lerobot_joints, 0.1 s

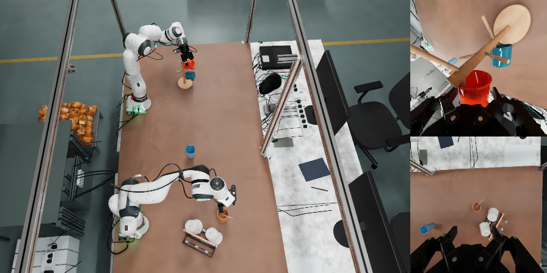R joints 0 -1 -1 -89 2 94 1, 572 -524 492, 11 2 -99, -2 -100 -2, 89. L joints 22 2 24 -125 -47 95 -90, 434 704 274, 29 -74 -61, 52 66 -54, 89. Camera 449 -1000 2271, 3 46 -89, 100 -6 0
{"right_j1.pos": 0.2, "right_j2.pos": -1.5, "right_j3.pos": -1.0, "right_j4.pos": -89.2, "right_j5.pos": 1.6, "right_j6.pos": 93.6, "right_j7.pos": 1.1, "right_grip.pos": 100, "left_j1.pos": 22.2, "left_j2.pos": 1.8, "left_j3.pos": 24.4, "left_j4.pos": -125.3, "left_j5.pos": -47.2, "left_j6.pos": 95.0, "left_j7.pos": -89.6, "left_grip.pos": 100}

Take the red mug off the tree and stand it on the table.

{"right_j1.pos": 0.2, "right_j2.pos": -1.5, "right_j3.pos": -1.0, "right_j4.pos": -89.2, "right_j5.pos": 1.6, "right_j6.pos": 93.6, "right_j7.pos": 1.1, "right_grip.pos": 100, "left_j1.pos": 22.3, "left_j2.pos": 1.8, "left_j3.pos": 24.2, "left_j4.pos": -125.3, "left_j5.pos": -47.2, "left_j6.pos": 95.1, "left_j7.pos": -89.7, "left_grip.pos": 95}
